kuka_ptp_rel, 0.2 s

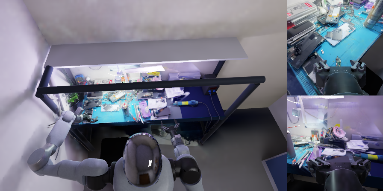R joints -105 72 32 128 13 -13 -1, 425 -220 129, 96 15 -24, 16 -99 2, 102. L joints 29 -16 27 -79 -45 25 42, 533 394 31, 40 -41 -82, -71 -71 0, 84. Camera -133 3 1338, 55 -3 -83, -6 -100 0

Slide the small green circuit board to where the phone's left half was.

L: PTP_REL {A1 -0.05, A2 0.03, A3 -0.03, A4 0.05, A5 0.00, A6 0.03, A7 0.01}
L: GRIP(80.9)
